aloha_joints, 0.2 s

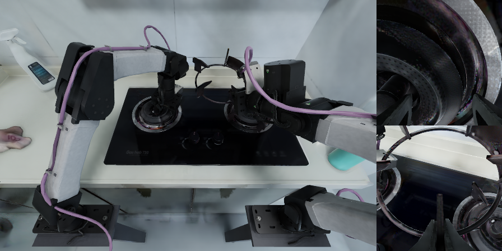R joints 23 63 36 -4 2 1, 327 -168 185, 80 31 -51, 35 -94 -1, 5. L joints -32 136 112 -67 -6 -10, 397 72 31, 5 9 -99, -37 -92 -10, 54. Camera -63 -15 544, 60 0 -80, 0 -100 0
[-0.563, 2.367, 1.958, -1.163, -0.106, -0.174, 0.60, 0.398, 1.101, 0.630, -0.070, 0.028, 0.023, 0.06]

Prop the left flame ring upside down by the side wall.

[-0.564, 2.367, 1.915, -1.121, -0.108, -0.178, 0.59, 0.398, 1.101, 0.630, -0.070, 0.028, 0.023, 0.00]
